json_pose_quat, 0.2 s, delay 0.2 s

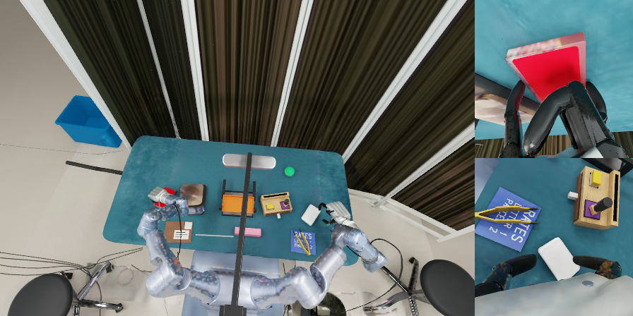R 369 -407 171, 4 53 -85, 91 34 26, 45, tips -11 90 124, -24 128 146, -25 78 85, -39 80 71, -56 81 63. L 452 450 17, 41 -28 -86, 51 86 -4, 84, tips 39 74 137, 52 149 141, 40 78 77, 54 79 64, 69 81 54. Camera -84 1 1346, 54 3 -84, 8 -100 2
{"right": {"position": [0.369, -0.407, 0.171], "rotation": [0.132, -0.521, -0.808, -0.243], "gripper": 0.045, "thumb": [-0.011, 0.090, 0.124], "index": [-0.024, 0.128, 0.146], "middle": [-0.025, 0.078, 0.085], "ring": [-0.039, 0.080, 0.071], "little": [-0.056, 0.081, 0.063]}, "left": {"position": [0.452, 0.450, 0.017], "rotation": [0.246, 0.251, 0.932, -0.086], "gripper": 0.084, "thumb": [0.039, 0.074, 0.137], "index": [0.052, 0.149, 0.141], "middle": [0.040, 0.078, 0.077], "ring": [0.054, 0.079, 0.064], "little": [0.069, 0.081, 0.054]}}

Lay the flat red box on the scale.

{"right": {"gripper": 0.052, "thumb": [-0.011, 0.091, 0.123]}, "left": {"position": [0.454, 0.443, 0.063], "rotation": [0.243, 0.281, 0.924, -0.092], "gripper": 0.058, "index": [0.052, 0.149, 0.142]}}
